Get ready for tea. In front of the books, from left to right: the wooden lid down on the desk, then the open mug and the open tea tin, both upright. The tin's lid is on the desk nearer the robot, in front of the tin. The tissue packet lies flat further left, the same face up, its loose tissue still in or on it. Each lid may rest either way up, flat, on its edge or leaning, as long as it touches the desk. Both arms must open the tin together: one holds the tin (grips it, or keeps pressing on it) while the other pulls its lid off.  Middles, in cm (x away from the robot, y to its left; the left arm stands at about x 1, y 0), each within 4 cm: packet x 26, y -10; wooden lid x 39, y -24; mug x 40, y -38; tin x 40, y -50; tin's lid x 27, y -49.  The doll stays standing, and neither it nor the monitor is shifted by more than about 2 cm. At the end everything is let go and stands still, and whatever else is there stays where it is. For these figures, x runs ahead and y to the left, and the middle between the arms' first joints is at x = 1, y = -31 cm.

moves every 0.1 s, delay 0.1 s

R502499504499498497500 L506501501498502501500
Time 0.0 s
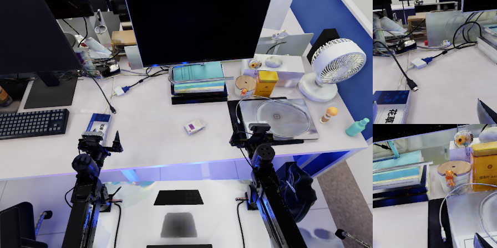C559 R553695364492513599599514506088 L411694358506509599600505494088

R504498508497497494500 L512503503496503503500
R506492515497493490500 L519502505494505505500
R507488520497490487500 L522499506494506506500
R508488522496488485500 L527499507493508506500
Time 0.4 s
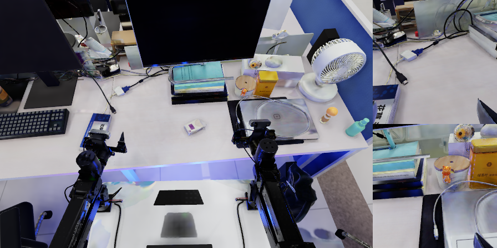C559 R555696367491520598599509508088 L416697359511517598599507488088

R507488522496488484500 L530501508492508507500
R508489523495488483500 L530501508491508507500
R509492524494487482500 L528500508492508507500
R509494523493487482500 L529501508492508506500
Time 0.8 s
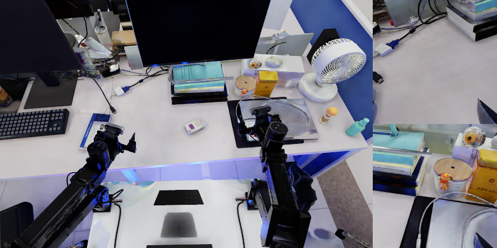C559 R560693377482532593597489522088 L428700362521533592595514473088

R509495521493488483500 L532503508491509507500
R509495520493488484500 L533502509490509507500
R509495520493489484500 L532503508490509507500
R510495521492488483500 L532506507489509507500
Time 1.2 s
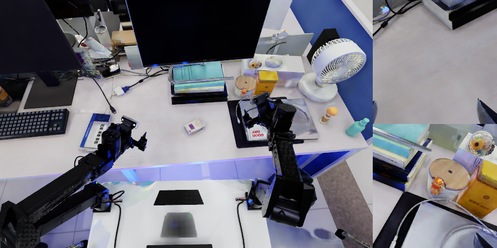C559 R564691385478543588590474535088 L439702364528546584591517461088

R511496522492488483500 L532507506489510508500
R511496521492488483500 L533507506489510508500
R510496519492488484500 L534507506488511507500
R512497520492489483500 L533507506488511507500
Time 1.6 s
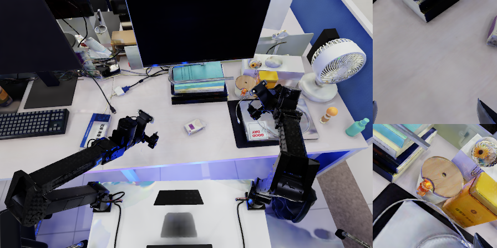C559 R568689395477557579575459552088 L453705368532563571582519446088

R513498522491489483500 L533507505488511507500
R514500523491489483500 L533507504488510508500
R513501523492489484500 L533507503488510508500
R514504523492490484500 L532508503487511508500
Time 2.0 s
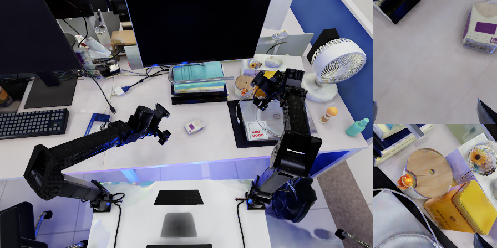C559 R574688405481569570558450565088 L466707371534575556573516434088

R515504525492490484500 L532508503487511508500
R516504527491489484500 L530508502488511507500
R516504528491489483500 L528507501488510507500
R516504526491489484500 L528507502488510508500
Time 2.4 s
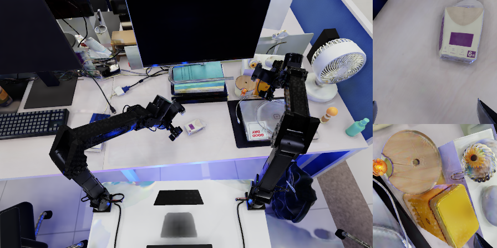C559 R581690417488578561538447576088 L478710374533586539563511423088

R514504522492490485500 L527506501488510507500
R509503512494493490500 L518505498491507505500
R507502509495494492500 L512504497493506504500
R506500510495495493500 L511502498494505504500
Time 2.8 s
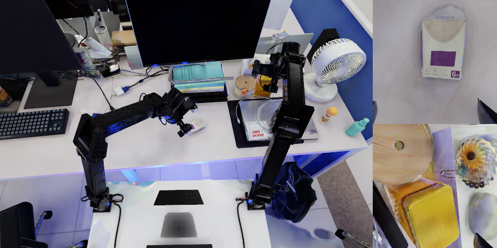C559 R585691425495584554522448583088 L487712376530592526555506416088

R506501510495495493500 L511502498495505503500
R505502506496496495500 L509501497495504503500
R504501504497497496500 L507500497496503502500
R503499504497497497500 L506500497496503502500
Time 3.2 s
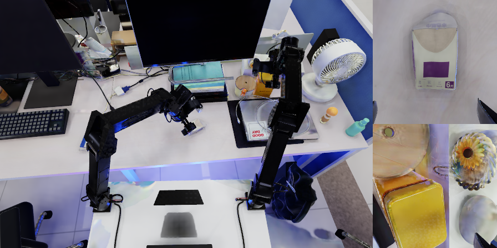C559 R588692431500587550512450586088 L491714377528594519550503413088

R503499504497497497500 L506500497496503502500
R502500503497497497500 L506500498496503502500
R502500503497498497500 L506500497496503502500
R501500502498498498500 L504500497497502501500
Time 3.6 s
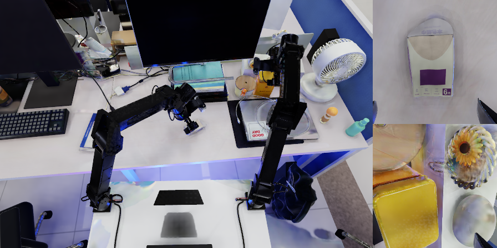C559 R590692433502588548507452587088 L493714378526595516548501412088

L502499496
R499499497 L500498496
R499498498 L500498496
R499498498 L500498496
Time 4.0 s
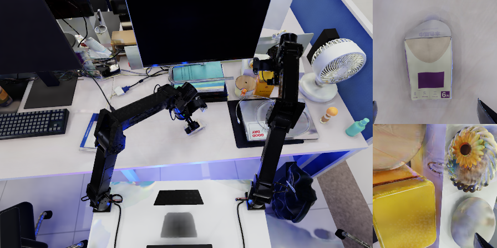C559 R590693434503588547505453588088 L494715378525596514547500412088

R499498498 L500498497
R499498499 L500498497
R499498499 L500498499
R499498499 L500498500
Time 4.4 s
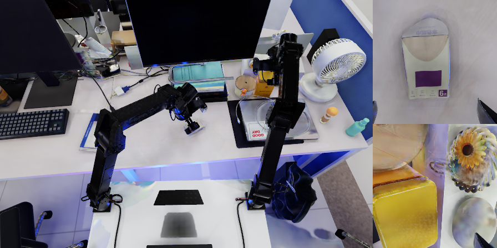C559 R590693434503589546505454588088 L494715377525596512547499412088

R500498500
hold
hold
hold
hold
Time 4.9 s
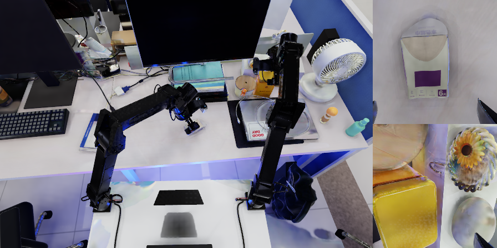C559 R590692434503588547505453588088 L495715377525596512546499411088

R501504501 L502505501
R503509503499499500500 L505510503
R503514504498498500500 L508518505500499500493
R504518504497498500500 L509526506499499501493
R502523501496499500500 L509528506500499501495
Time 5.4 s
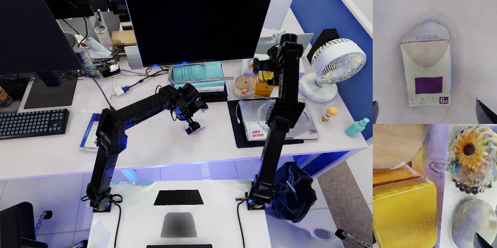C559 R590695434502589546503454589088 L496718378526596512546499411084

R501523500495500500500 L509525505
R501519501496500500500 L508523504
R501516501496500500500 L506524504
R501513500497500500500 L504521503
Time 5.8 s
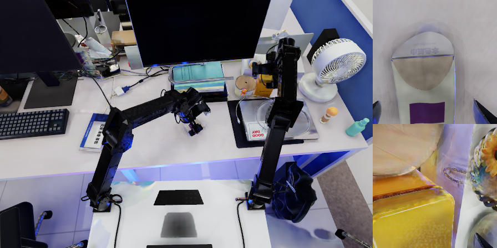C559 R591701435501591542503458591088 L499725380526596513546499411081

R501510499 L503518503
R500507500498500499460 L501512502500499501464
R501503501499500499460 L500508501500499501464
R501502500499500499460 L499506500500499501477
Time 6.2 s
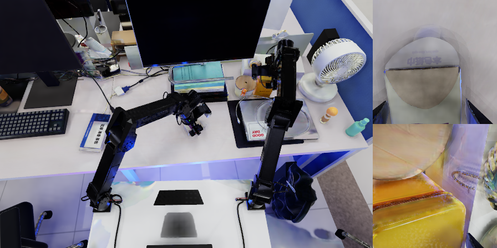C559 R591704434501592540503460592072 L500729380526596513546499411059

R501503500499500499460 L499506500500499501495
R500503500499500499460 L499506500
R501503500499500499460 L499506500
R502503500 L499505500
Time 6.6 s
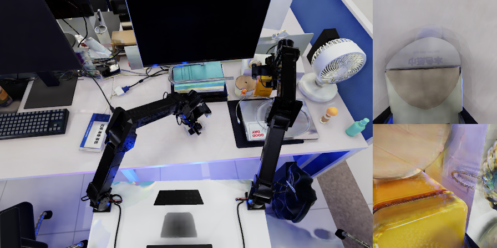C559 R591704434501592540503460592070 L500729380526596513547499412049

R502498498 L499498500500499501506
R502494495500501499490 L499491500
R502485491501500500490 L499480499
R503476488502500500490 L500471499
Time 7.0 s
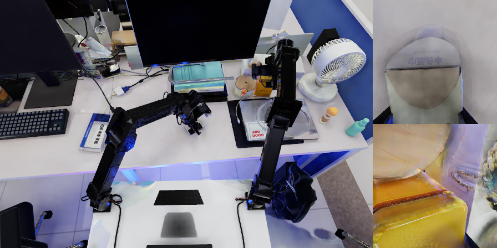C559 R591704434501592539503461592070 L500728381525596513548500412049

R503467489504500500490 L500470499
R503461492507500500490 L499473499
R500468496507500500490 L499482499
R498476499506500501490 L499489499
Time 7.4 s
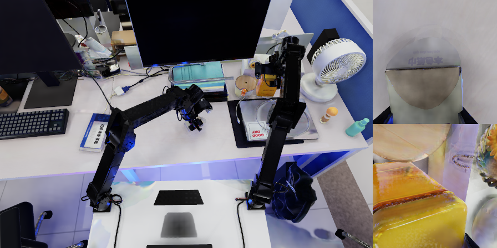C559 R592696430502591540503459591070 L500721381524596513548500412049

R498483500504499501490 L499492499
R498484501504499501490 L500492500
R498484501505499501490 L501493500
R498488501504500501490 L500496500
